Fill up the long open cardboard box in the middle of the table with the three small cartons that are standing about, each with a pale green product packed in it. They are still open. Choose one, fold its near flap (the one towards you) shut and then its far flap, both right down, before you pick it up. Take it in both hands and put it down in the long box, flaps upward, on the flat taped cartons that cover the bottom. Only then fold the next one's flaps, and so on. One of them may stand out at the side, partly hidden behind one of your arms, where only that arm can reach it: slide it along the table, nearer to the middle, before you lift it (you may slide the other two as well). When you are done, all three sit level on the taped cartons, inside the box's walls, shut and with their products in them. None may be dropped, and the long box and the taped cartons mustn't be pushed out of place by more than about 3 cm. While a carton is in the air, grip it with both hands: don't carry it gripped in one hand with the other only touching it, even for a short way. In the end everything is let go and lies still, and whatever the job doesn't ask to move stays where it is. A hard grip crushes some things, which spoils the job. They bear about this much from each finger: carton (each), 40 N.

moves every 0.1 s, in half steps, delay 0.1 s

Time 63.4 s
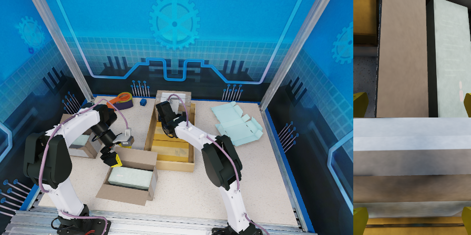C550 R499674402510554584599498489091 L447674337551576461485463408092

R474456439502498504500 L500498500506500500500
R470452432502496504500 L498498498506500500500
R472458428 L498496496
R475468417 L498496494
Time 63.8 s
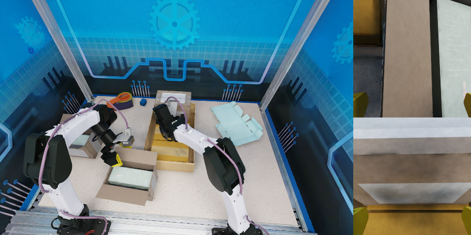C550 R495671396507553584600500491091 L447674337552577462485465408092

R477476413498498498500 L498494496
R476478405496498496491 L498498496502500500500
R478478399496496496491
R478474395496496496487
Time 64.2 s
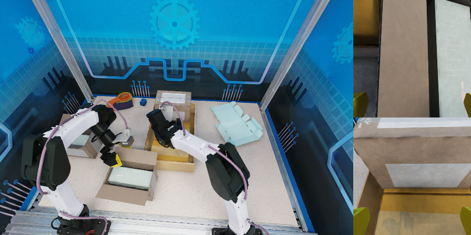C550 R490668385504552585600501494086 L447673337552577463485466407092

R480474393496496496492
R489480415496500494500 L500500500502500500500
R493484414496500494491
R495486410496498492491
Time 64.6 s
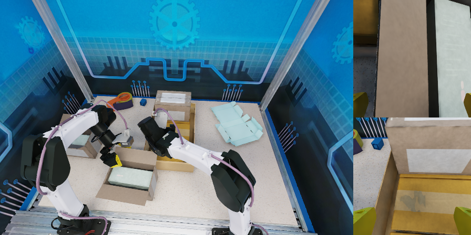C550 R484663373500551586600503498074 L446673337552577464485466407092

R497490412496498492495 L500498500
R492482404498496492491
R494480402500496494491 L500500500502500500500
R498484404500496492495
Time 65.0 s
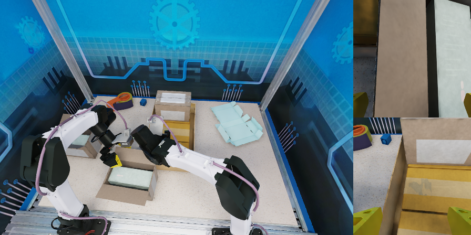C550 R480661362498551586600503501062 L446673337552577464485467407092

R496484400500494492489
R498486400500494494489
R498488396502494492494
R500490394502494492488
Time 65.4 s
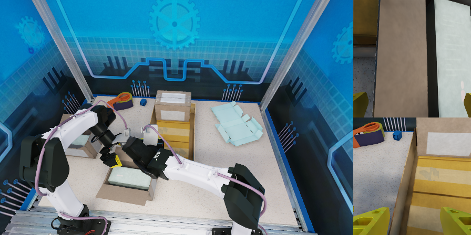C550 R475658349492550586600504507049 L446673337552578465485468407092

R502490396502494494488
R506492397502494494494 L498500498
R515496423502498492500
R515496423502498492489
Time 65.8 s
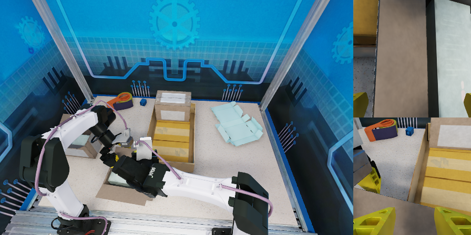C550 R470656334486548586599506513038 L446673336552578465485468407092

R515500419502496492489
R510502403504494492494
R515500421503496490500
R517500423503496490488
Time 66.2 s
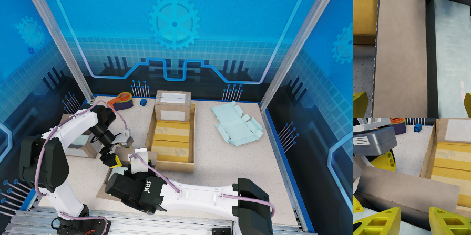C550 R467656324482547586598508517027 L446673336552578465485468407092

R519502423503498490488
R515504409506494492494
R516502425506496492500
R516506431508496492491 L500500500502500500500
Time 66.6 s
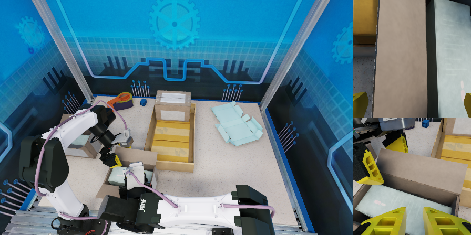C550 R464657310476547585597509523016 L446673336552578465485468407092

R516512431507496490491
R511516415509494487500
R512518431509494485500
R508530435511496485500
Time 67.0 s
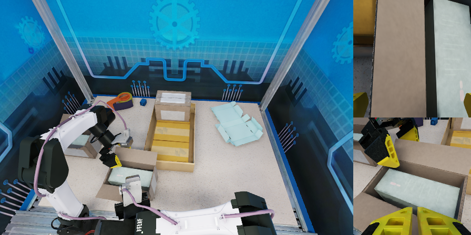C550 R463657300471545584596512526005 L446673336552578465485468406092

R506534438511496485500
R501540424513494487500
R504532438511494485500
R505542458511498485500
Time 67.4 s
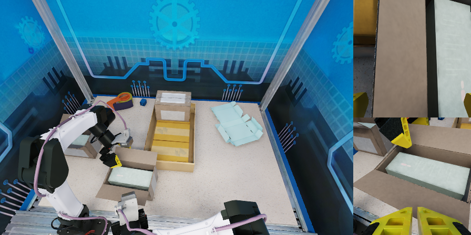C550 R460663287467544583594511532005 L446673336552578466485469406092

R506556474513500485500
R505570476513498485500
R507560476513496485500
R514554495511498485500
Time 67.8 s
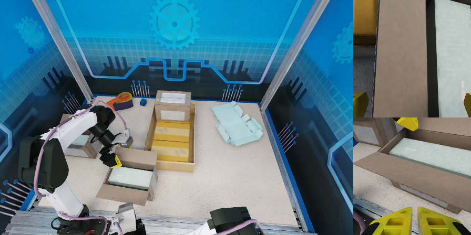C550 R458670283467544584594508533005 L446673337552578466485469406092

R519544511509502487500
R521544521509502485500
R521544521509502483500
R521542523509502481500
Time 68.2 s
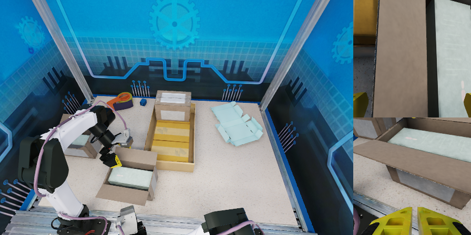C550 R459675283466543584594509533005 L446673336552578466485469406092

R519538519509502481500
R521536515509500481500
R521536515509500479500
R523536515507500480500
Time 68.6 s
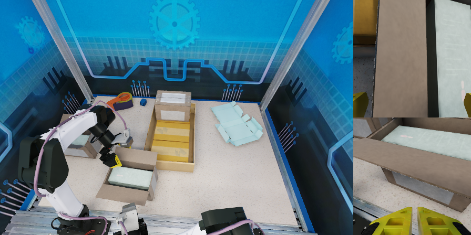C550 R459678286468543584594509532005 L446673336552578466485469406092

R521536515507500480500
R523534511507500480500
R522530505507498480500
R520528503507498480500
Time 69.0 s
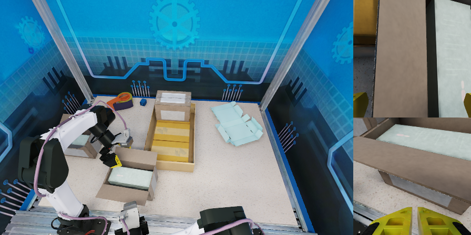C550 R459680288468543585595508531005 L446673336552578466485469406092

R520526503507498480500
R520524503507498480500
R522526503507500480500
R520522503505500482500
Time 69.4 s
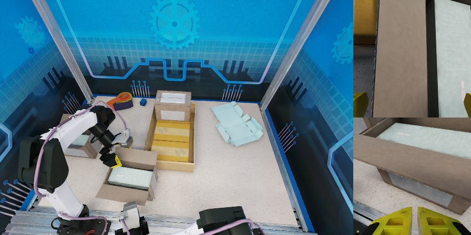C550 R459681288469543585595507532005 L446673336552578466485469406092

R518514501505500486500
R514506501503500490500
R510500499504500494500
R506498500
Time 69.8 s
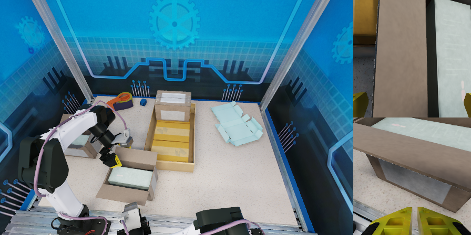C550 R461683288471543585595501532005 L446673336552578466485469406092

R504496500
hold
hold
hold
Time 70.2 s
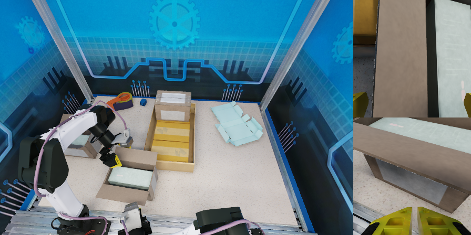C550 R462683288472543586595499532005 L446673336552578466485469406092

hold
hold
R501496516 L500500498
R504492532 L500500496
R502458528494500502500 L500500494
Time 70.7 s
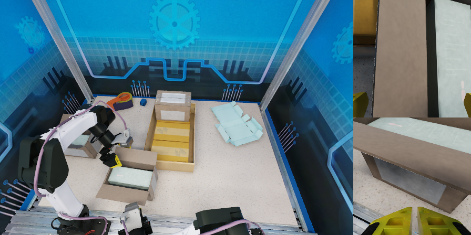C550 R462684289472543586595498532005 L446673336552578466485469406092

R493418520490500507500 L500500496
R484404505487498513500 L500498496
R482394507483496511500 L500498498
R491400517478496505500 L500496496
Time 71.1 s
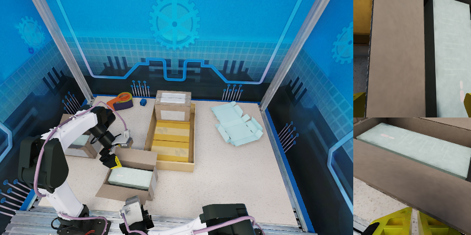C550 R464678293475544586595495531005 L446674335552578464485467407092

R500412540476498499500 L500496496
R505420556474496500500 L500496496
R508446568474496500500 L502496496
R506466570472492500500 L502496498
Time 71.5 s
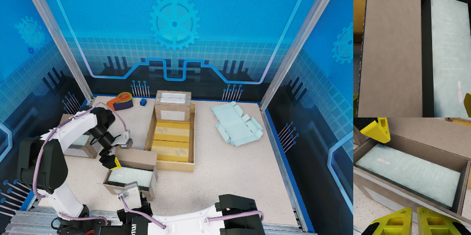C550 R464669299477550584596496529005 L446674335552578464485467407092

R497492558472486500500 L502496498
R491506547472482502500 L500496498
R483510521474478506500 L500496496
R480512501474476508500 L502496496
